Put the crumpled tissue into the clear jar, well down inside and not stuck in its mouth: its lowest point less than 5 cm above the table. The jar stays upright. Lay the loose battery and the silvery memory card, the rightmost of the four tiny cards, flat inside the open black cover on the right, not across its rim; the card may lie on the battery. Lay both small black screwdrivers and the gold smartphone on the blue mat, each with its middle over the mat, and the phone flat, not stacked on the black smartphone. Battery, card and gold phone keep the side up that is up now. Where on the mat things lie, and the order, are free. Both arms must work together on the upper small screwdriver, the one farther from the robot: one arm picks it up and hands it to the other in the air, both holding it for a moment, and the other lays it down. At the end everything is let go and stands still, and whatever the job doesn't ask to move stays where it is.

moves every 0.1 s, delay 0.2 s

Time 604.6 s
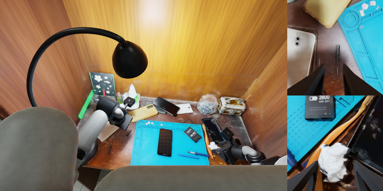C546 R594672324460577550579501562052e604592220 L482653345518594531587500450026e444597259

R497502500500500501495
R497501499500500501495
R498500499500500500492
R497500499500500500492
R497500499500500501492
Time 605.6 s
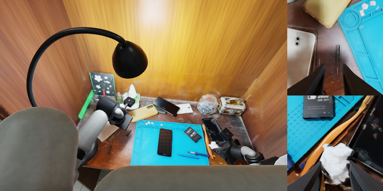C546 R594673324461577550579500561038e604593221 L482653345518594531587500450026e444597259

R500499500500500500506
hold
hold
hold
R501490500
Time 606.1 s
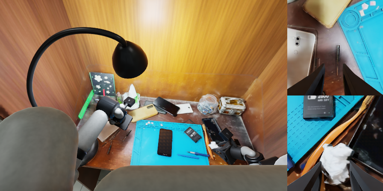C546 R594673324461577550579500561038e604593221 L482653345518594531587500450026e444597259

R500480500
R501464511499502498500
R502458518496503496500
R503454534495506493500
R507453548495508491500
R508451559496508489500
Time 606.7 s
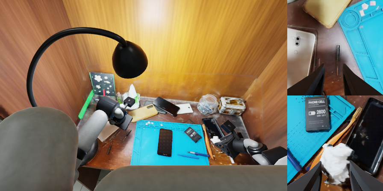C546 R594661327466581548582501557038e606591223 L482653345518594531587500450026e444597259

R510452561496509489500
R516459564496509489500
R523465566495510489500
R525474563496508490506
R525478562497507492500
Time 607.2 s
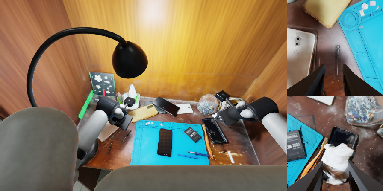C546 R599644355490591539590492543034e609586254 L482653345518594531587500450026e444597259

R520486547498505495500
R511489534499503497500
R501491518
R498498505
R498501500
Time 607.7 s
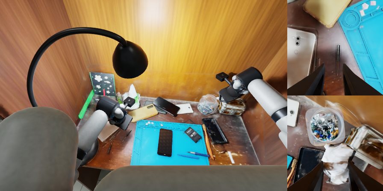C546 R609638376503593537592483536033e605576277 L482653345518594531587500450026e444597259

R498500500
R497500500
R498500500
hold
hold
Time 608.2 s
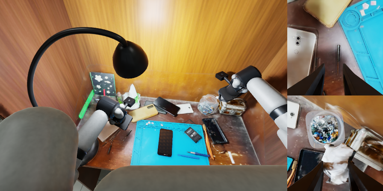C546 R608638376502593536592483536033e604576278 L482653345518594531587500450026e444597259

hold
hold
R494500509
R487501519
R479503528
R478499535
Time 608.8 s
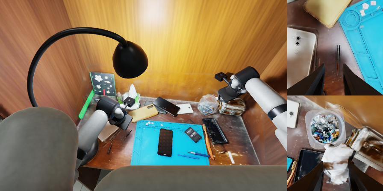C546 R607641377503594534592484536033e602576281 L482653345518594531587500450026e444597259

R486505523
R493510510
R500513503
R500500500500500500500 B500500500
R500500500 B500500500
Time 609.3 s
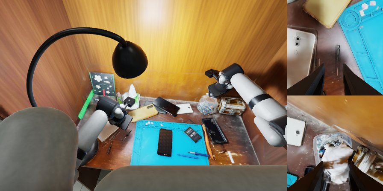C546 R600642387501593537591484537033e594574289 L482653345518594531587500450026e444597259

R502500499
R502498499
R500495501
R501497500
R502497500
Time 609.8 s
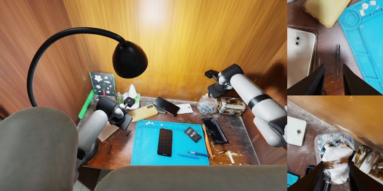C546 R599643386500593536592485537033e593574289 L482653345518594531587500450026e444597259

R502497500499493499500
R502497500498486498500
R506495501498480497500
R513493501498478496500
R513494502497478495500
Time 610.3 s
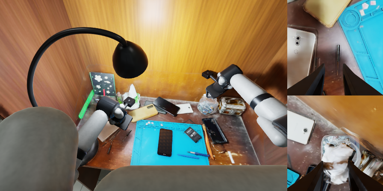C546 R596643387495594534585486551033e595572289 L482653345518594531587500450026e444597259

R511494503497478495500
R507494504498480496500
R507494504499483497500
R507497502499491498500
R505498500
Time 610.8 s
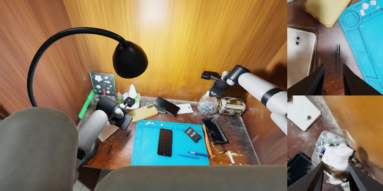C546 R599642388489595528559484579033e598564290 L482653345518594531587500450026e444597259

R502498500
R501498500
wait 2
R503507499
R505515497
R505521497
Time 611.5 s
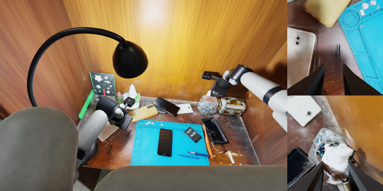C546 R601642388489596526554483582033e598564291 L482653345518594531587500450026e444597259

R500521500
R497521500
R496518501
R497509502501501500514
R498503502501501500511
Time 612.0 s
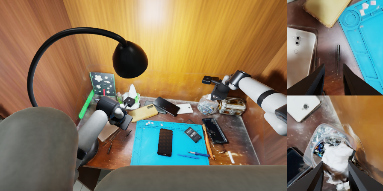C546 R603650387489596525554484583033e594565293 L482653345518594531587500450026e444597259

R500501501501501500507
hold
hold
hold
hold
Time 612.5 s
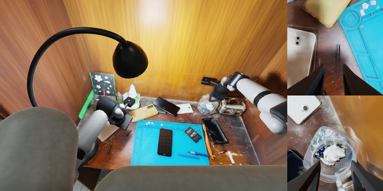C546 R602651388489596526554484582044e592566294 L482653345518594531587500450026e444597259

hold
hold
hold
hold
hold
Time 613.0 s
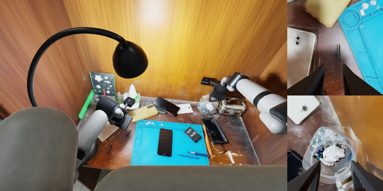C546 R602651388489596526554483582044e593566293 L482653345518594531587500450026e444597259

R500490499
R499482498
R494472489
R493469478
R484483459499501499500
R478500443497503499500
R469522436493507501509
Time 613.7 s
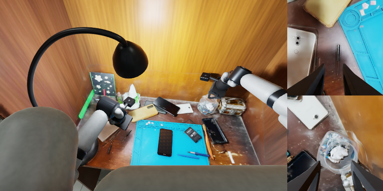C546 R596640383488595528555483581044e603564286 L482653345518594531587500450026e444597259

R468532439492511501509
R468535445492513502513
R462535446491513504509
R468538453492513504511
R465540458494511505507
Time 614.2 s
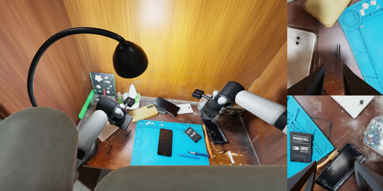C546 R581653353492598518571493570059e609572273 L482653345518594531587500450026e444597259

R476536473496506504505
R487531486498502503500
R497515499
R500501504
R499497503
